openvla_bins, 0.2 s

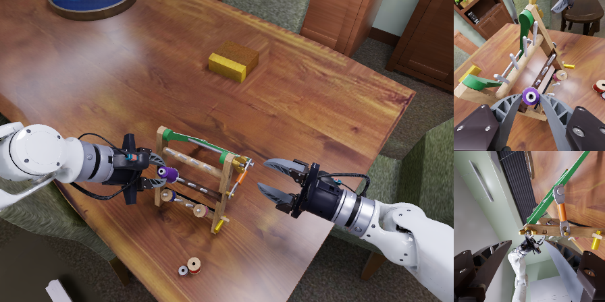R 83 53 678, -89 -38 26, -14 76 63, 57. L -150 49 732, 58 15 80, 10 96 -26, 28. Camera 804, 0 -59 -81

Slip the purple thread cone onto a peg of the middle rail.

128 128 128 128 128 128 178 128 129 130 128 128 128 0
